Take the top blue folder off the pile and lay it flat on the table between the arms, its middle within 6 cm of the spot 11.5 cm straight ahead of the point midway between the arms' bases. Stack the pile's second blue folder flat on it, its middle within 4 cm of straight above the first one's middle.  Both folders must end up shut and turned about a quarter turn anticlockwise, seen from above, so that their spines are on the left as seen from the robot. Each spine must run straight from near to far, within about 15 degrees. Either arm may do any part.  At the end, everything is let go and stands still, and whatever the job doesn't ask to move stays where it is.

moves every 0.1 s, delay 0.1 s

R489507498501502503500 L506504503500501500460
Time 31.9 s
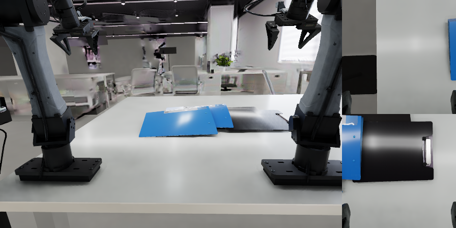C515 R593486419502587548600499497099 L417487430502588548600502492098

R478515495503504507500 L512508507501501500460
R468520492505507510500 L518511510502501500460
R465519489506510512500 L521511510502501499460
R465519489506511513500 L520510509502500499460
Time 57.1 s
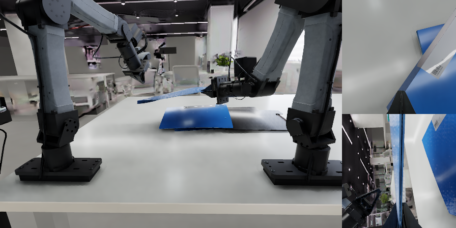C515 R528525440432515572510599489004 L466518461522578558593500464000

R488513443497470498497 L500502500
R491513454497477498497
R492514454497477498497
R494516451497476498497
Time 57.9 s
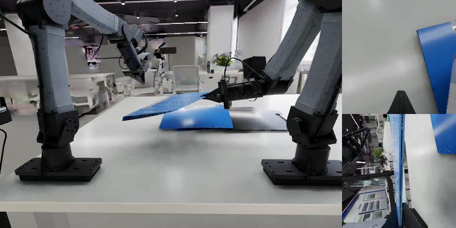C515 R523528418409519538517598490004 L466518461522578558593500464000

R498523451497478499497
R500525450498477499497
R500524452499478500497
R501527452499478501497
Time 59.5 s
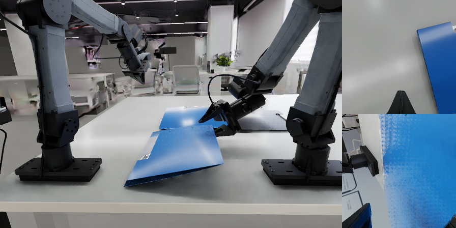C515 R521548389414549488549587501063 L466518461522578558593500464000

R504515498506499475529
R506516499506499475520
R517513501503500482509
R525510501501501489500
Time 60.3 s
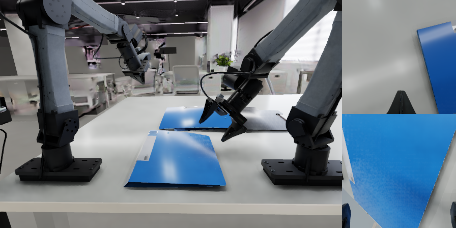C515 R528548389434574491574567506097 L466518461522578558593500464000

R504492500502497501500
R502504494498497500500
R503507491496498500500
R503507491496499500500
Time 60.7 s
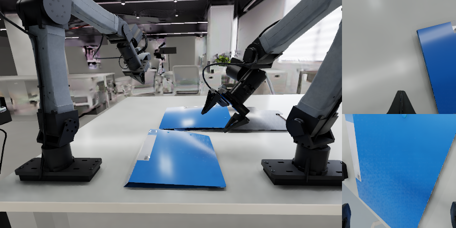C515 R529543391433574494574567510097 L466518461522578558593500464000

R503507492496499500500
R503507492496499500500
R502507492496499500500
R502507493496499500500
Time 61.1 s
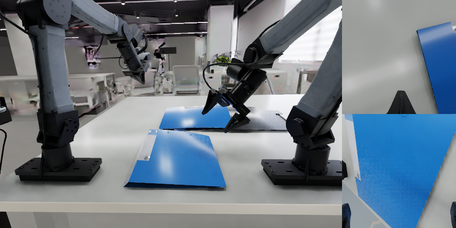C515 R530543391433574493573567511097 L466518461522578558593500464000

R502506494496500499500
R501505496
R500502498
hold
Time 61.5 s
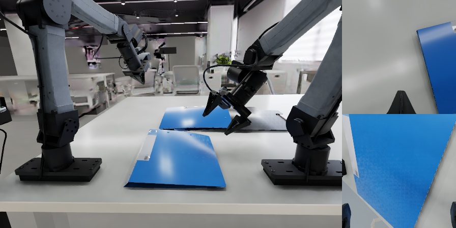C515 R530544390433574490573567509097 L466518461522578558593500464000

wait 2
R502496505500505500500
R505491510500509500500
R511484520501516501500
R515478530502521501500
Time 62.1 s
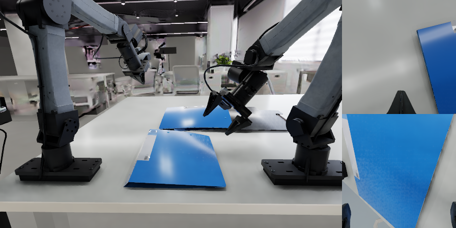C515 R531544391433574492574567504098 L466518461522578558593500464000

R517475537503523501500
R518474543503524500500
R514477535504518499500
R515479537505517499500
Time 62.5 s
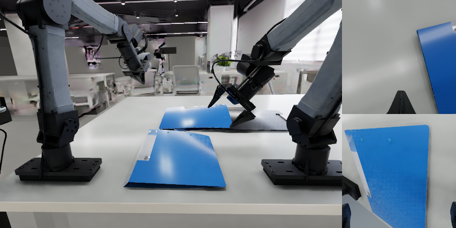C515 R536540399432573506572568486098 L466518461522578558593500464000

R517480541505518499500
R517480541505517499500
R518483543504518499500
R520485545504519499500
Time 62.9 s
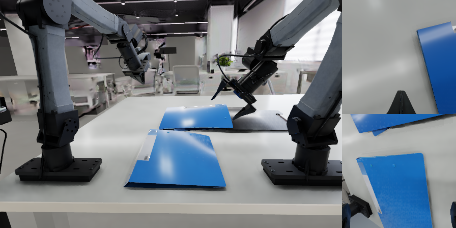C515 R541536409434573518569568475098 L466518461522578558593500464000

R520485543504518499500
R520485544503518499500
R522486546503518499500
R521486545503518498500
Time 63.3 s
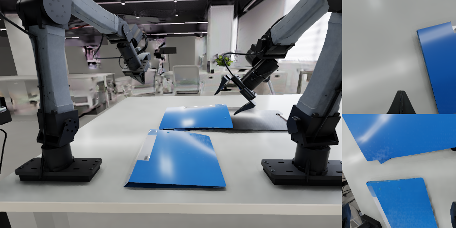C515 R546534420438573530563569464098 L466518461522578558593500464000

R522487546503519498500
R523488548503519498500
R524489546503519498500
R524490546503520498500
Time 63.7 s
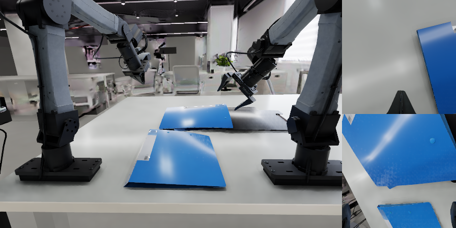C515 R551533432444573540556569454098 L466518461522578558593500464000

R525490548503521498500
R524490546502520498500
R525492546502520498500
R525492548503522498500
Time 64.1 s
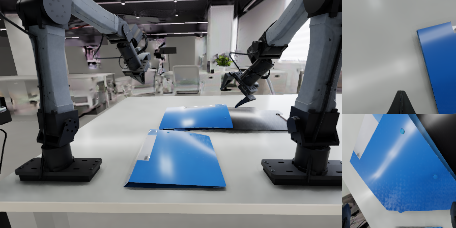C515 R556534444452573549548568445098 L466518461522578558593500464000

R523492544503520498500
R524494544503522499500
R525495547503523498500
R523495540503520498500
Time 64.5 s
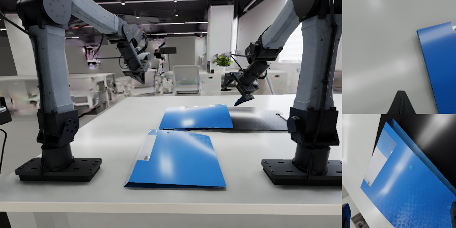C515 R561535456461573556538569438098 L466518461522578558593500464000

R523497541503522498500
R523497545503525498500
R519495537503520498500
R517498534503522498500
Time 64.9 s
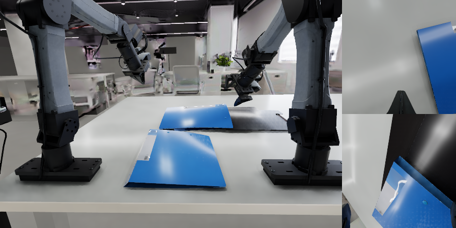C515 R566538467473573562525568431098 L466518461522578558593500464000

R514499537504524498500
R511503540504521498500
R508508537503516498500
R503508527503511498500
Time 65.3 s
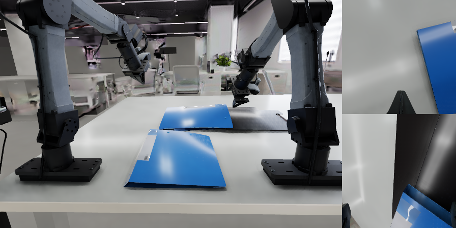C515 R569542476484573566512568427098 L466518461522578558593500464000

R496505520504507497500
R487498515504505497500
R482494514504503497500
R478491514504503498500
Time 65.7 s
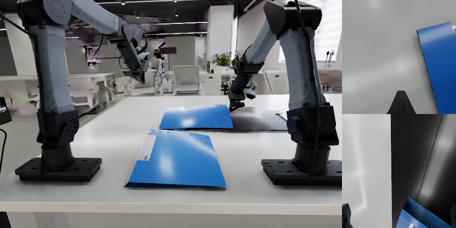C515 R566547479488574566509567426098 L466518461522578558593500464000

R475490515505504498500
R472490516505504498500
R470491516504504498500
R482478513504504499500
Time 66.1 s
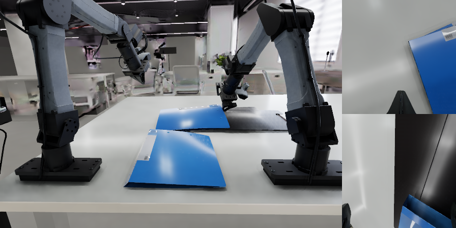C515 R557547481489574567510568427098 L466518461522578558593500464000

R494465510503504499500
R500464496506503498500 L502503501
R498463484510503498500 L503505502
R495465469511502498500 L504507503
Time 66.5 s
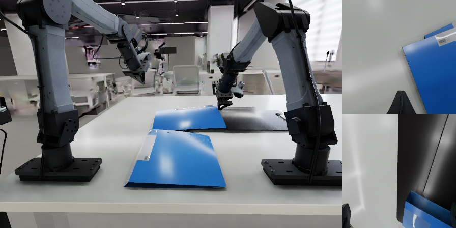C515 R553545480489575565509566426098 L466518461522578558593500464000

R492470464511502498500 L507510504
R492475463511502498500 L508512505
R492479463511502498500 L508515505
R497482477509503498500 L506513501
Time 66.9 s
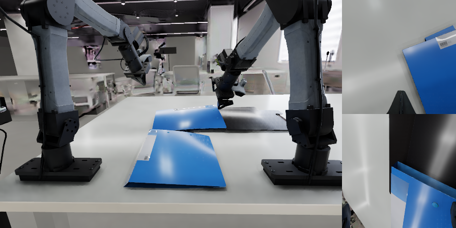C515 R549541467487570571511572431098 L467520463522578559593500464000

R497482477509503498500 L508514500
R495483473510503498500 L510514500
R491484464510503498500 L511519500
R495483478509503498500 L508517498
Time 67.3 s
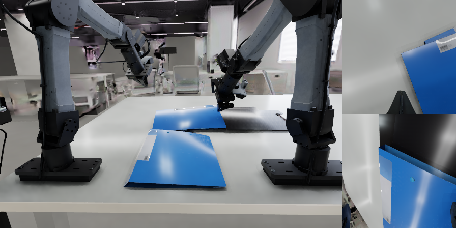C515 R546540456487566574512575435098 L469522465523577559593499464000

R497485479509504498500 L507517498
R495487475510504498500 L508518499
R491488465511503499500 L509522500
R496486478509504499500 L507520498498500502500
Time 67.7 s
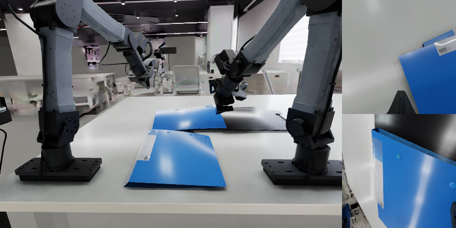C515 R542540445486561578514579440098 L471525467524577559593499464000

R497488479509505499500 L506520497498500503500
R494491475511505499500 L507519498
R491494466511504499500 L508521499
R498492479509506499500 L506519498
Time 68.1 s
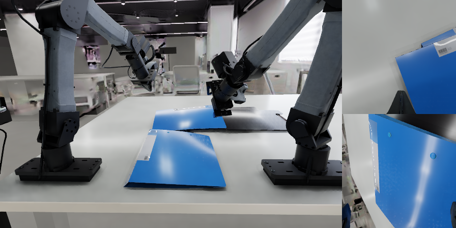C515 R537540435484556581516582446098 L473528468524577558593499463000

R498493482510506500500 L505518498
R495494481512506500500 L506517499
R493499476511505499500 L506519499
R497498481510506499500 L506519498
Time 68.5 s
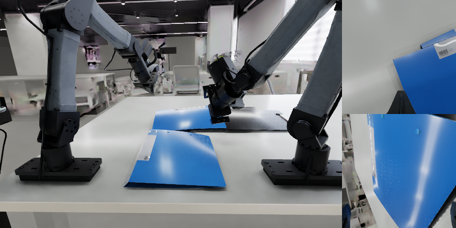C515 R532542426483551585517586452098 L475531470524578558593499463000

R499499489509507499500 L505517498
R501503493508507499500 L505515498
R501506495507506498500 L504514498
R502506496506505498500 L504513497
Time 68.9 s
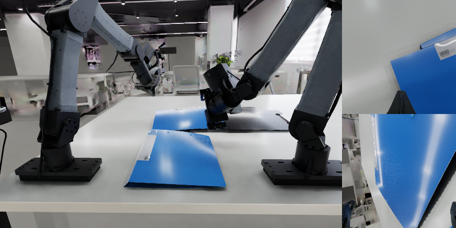C515 R528544421483544588516590459098 L476534470524578558593499463000

R502503497506505498500 L504512497
R502502498506504498500 L504511497
R502502498505504498500 L504511498
R502503498505504498500 L503511498
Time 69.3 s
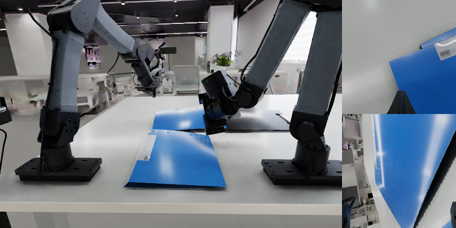C515 R527546420483540590516591462098 L477536471524578558593499463000

R502502498505504498500 L504511498
R503500499504504498500 L503508497
R505498500503504498500 L503507497
R505495501503504499500 L503506497
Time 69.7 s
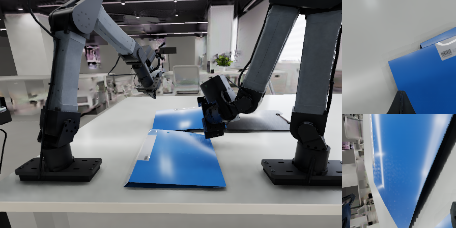C515 R526548419484539591517592464098 L477537471524578557593499463000

R504495501503503499500 L502506497
R504495501503503499500 L502506497
R504495501503503499500 L501506497
R503496501503503499500 L499507497
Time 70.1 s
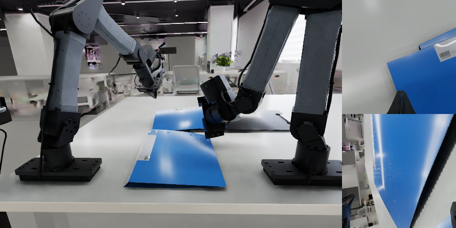C515 R527548419485538591517592464098 L478537471523578558593500463000

R502497500 L499506497
R501499500 L498505497
L499503498
L500502499
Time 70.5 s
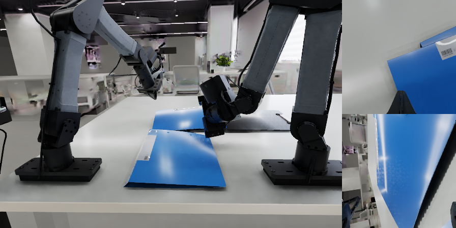C515 R527547419487536592517593466098 L478538471522578558593501464000

hold
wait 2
L504508505
L507516511
L508529513
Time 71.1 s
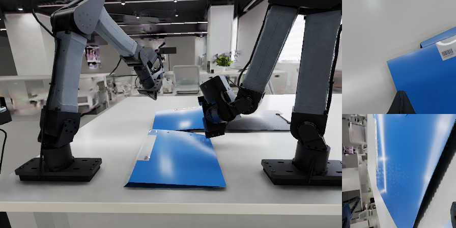C515 R527547419487536592517593466098 L479540471522578558593501464000

L508533513
L506525510
L503522504
L501521501
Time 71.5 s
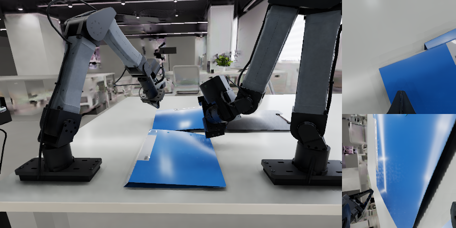C515 R527547419487536592517593466098 L481551475522578558593501464000

L500520500
L499517499
L499514499
L499511499
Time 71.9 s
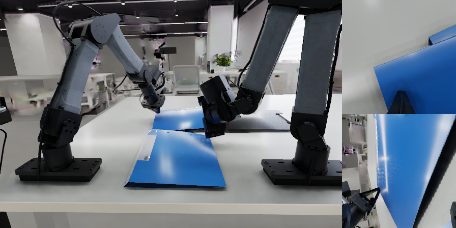C515 R527547419487536592517593466098 L481557475522578558593501464000

L499513498
L499516497
L498518497
L498521495497500501500
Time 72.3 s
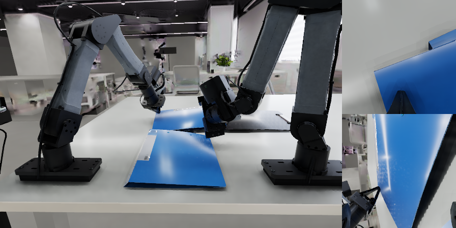C515 R527547419487536592517593466098 L482557476523576561593501464000

L497523494496500501500
L497523492495500502500
L497523491494500502500
L496522491494500502500
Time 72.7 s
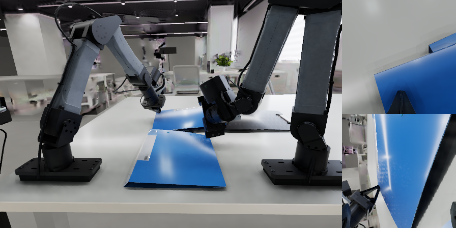C515 R527547419487536592517593466098 L482557477524575562593500464000

L496522491494500502500
L496522491494500503500
L496522491494500503500
L497521491494501502500
L497519492495501502500
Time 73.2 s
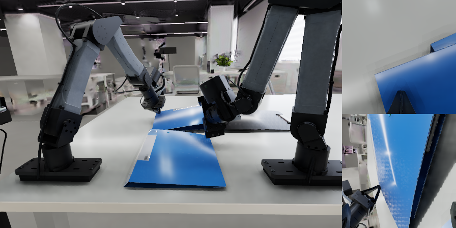C515 R527547419487536592517592466098 L482558477523575562594501465000

L498515492495501502500
L498515492495501502500
L498514492496501502500
L498514493496501501500
L498514492495501501500
L498515492495501502500
L498514493496501502500
L498514493496501501500
L498514493496501501500
L498515492495501502500
R499500515500499500500 L498515492495501502500
R498500530 L498514493496501502500
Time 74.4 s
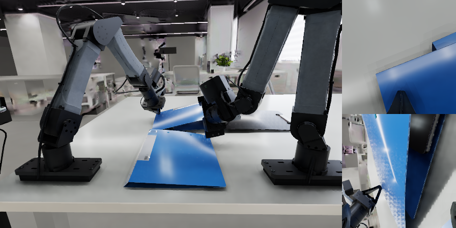C515 R527547419487536592517593466098 L481558477522575562594501465000

R499501528499498499500 L498514493496501501500
R499503527499497499500 L498514492496501502500
R498503529 L498515492495501502500
R498503530 L498515492495501502500
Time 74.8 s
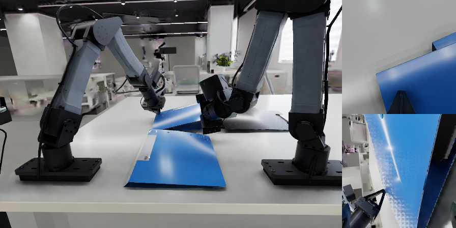C515 R526547428486535592516593467098 L481558477522575562594501465000

R498502526 L498514492496501501500
R499501518 L499514493496501501500
R501501513 L498515492495501502500
R503497505502500500481 L498515492495501502500
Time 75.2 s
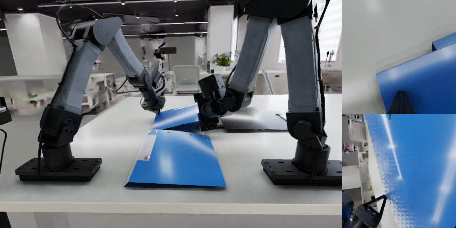C515 R525548436484536592517593466098 L481558477522575562594501465000

R505493500505501500481 L498514493496501501500
R507492497507501500471 L498505493496501501500
R510496493506502499479 L498498492495501502500
R512495493507503499471 L498482493496501501500
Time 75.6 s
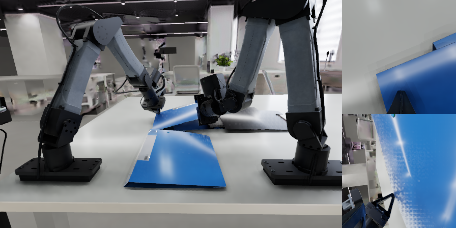C515 R524545437482530594514595473064 L481558477522575562594501465000

R511493493508503499480 L498469494497501501500
R511493493508503499471 L501455499
R511496493507503498479 L505439506504502496500
R510496494506503498471 L508425513508502494500
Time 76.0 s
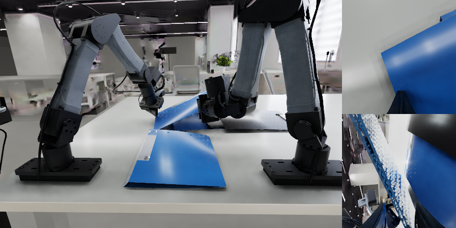C515 R525541435482519597511598483025 L478559472516584552594504466000

R509501495503502497479 L511425518511502492500
R508499495504502498493 L510419519513502492500
R505490498504502501500 L507427513510502493500
R506494498 L507429516511501493500
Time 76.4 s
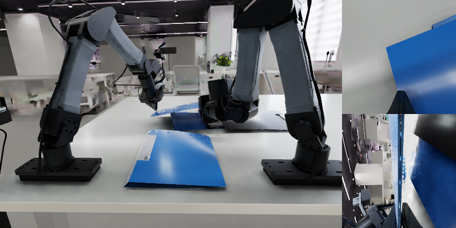C515 R526540434482514597512599488005 L478552471515586549594503465000

R507495498 L508431519514501492500
R506491498502502501496 L507428518514501492500
R506489498502502501496 L505428516512501493500
R506489499502502502496 L505429517513501492500
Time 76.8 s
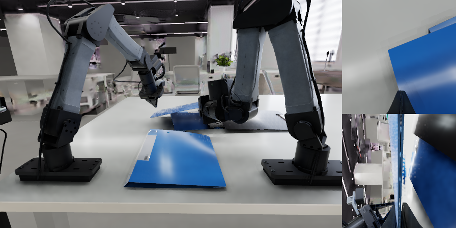C515 R526541434483515597514598488005 L478547472515586548594503465000

R506472495501500506496 L504419518514501492500
R506471495501500506496 L503426515513501492500
R505472496503500508496 L505430516514501492500
R504469494502498510496 L503424514514501492500
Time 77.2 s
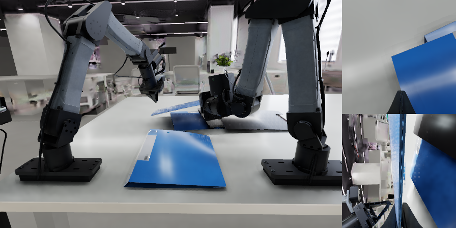C515 R527537433482515597514598487005 L479541472516586549594503465000

R504477494500497508496 L501429513513501493500
R503475496503498510496 L503432514514501492500
R501483499503499508496 L502438513514501493500
R503491499501500505496 L501443512513501493500
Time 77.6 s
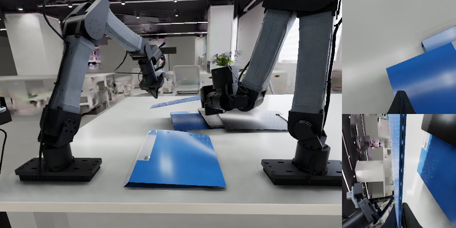C515 R527532432479515597510599487005 L479537473516585549594502465000

R503491499501501505496 L501443512512501493500
R504490499502501505496 L501443512512501493500
R504491500502501504496 L500448510511501494500
R503495500 L500463505508501496500
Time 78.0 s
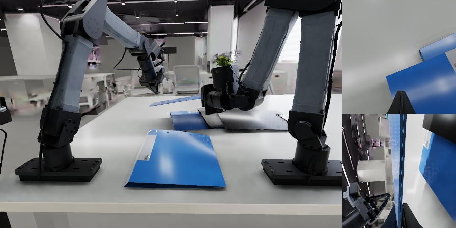C515 R527531431478514597508599487005 L480530475519582554594501465000

R502497500 L500482502504501499500
R502498501
R502498501 L500504500
R502499501 L500505500
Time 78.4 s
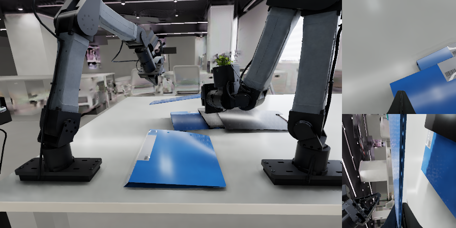C515 R527530431478514597506599488005 L480522476522578558593501464000

L500505500
L500504500
L500504500
L500504500
L500504500
L500503500
L500503500
R498499497499495500496 L490494499499499500540
R497498494499490500496 L480484499498497501540
R495498490499485500496 L469475498498496500540
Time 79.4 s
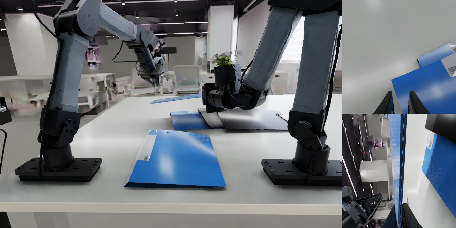C515 R528529431477513597506599488005 L478523475520580556593501464028

R492500488498482498496 L466467497501497499540
R489502486497480497496 L464465493502498499540
R488502489498484497496 L477467494503499498531
R487500488499483498496 L477468492504500498515
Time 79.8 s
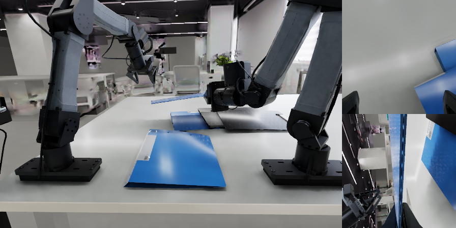C515 R529528428465515592506599487005 L466518474516583553595502470088

R489502486499482497496 L473472489503500498506
R490503484498481497496 L465473485501499499500
R490501487499484498496 L472479487
R489501485499483498496 L474484486
